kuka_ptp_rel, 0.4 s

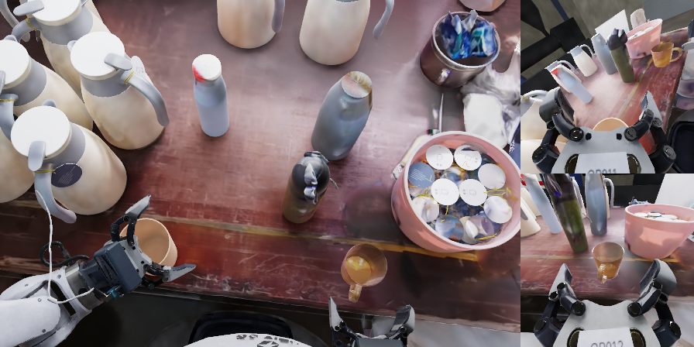R joints -166 -70 74 -139 -92 25 -25, 222 -174 101, 100 4 -4, 4 -100 0, 125. L joints 99 2 -38 -134 61 25 38, 283 157 182, 63 -78 2, -70 -58 -42, 126. Camera 142 26 874, 34 1 -94, 12 -99 3

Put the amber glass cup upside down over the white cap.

R: PTP_REL {A1 3.89, A2 -0.90, A3 -0.29, A4 1.97, A5 0.30, A6 -0.13, A7 1.74}
R: GRIP(125.8)
L: PTP_REL {A1 2.33, A2 1.46, A3 2.78, A4 -0.53, A5 -3.74, A6 3.60, A7 3.89}
L: GRIP(126.1)
